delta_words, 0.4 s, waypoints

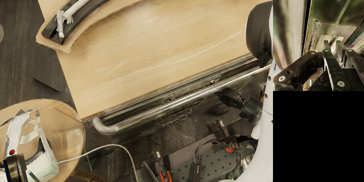R 245 904 304, -83 8 56, 14 99 7, 18. Camera 798, 0 95 31, 100 0 0

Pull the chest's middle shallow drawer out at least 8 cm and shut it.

R right 16 up 2 near 15 tipnear 1 close 1
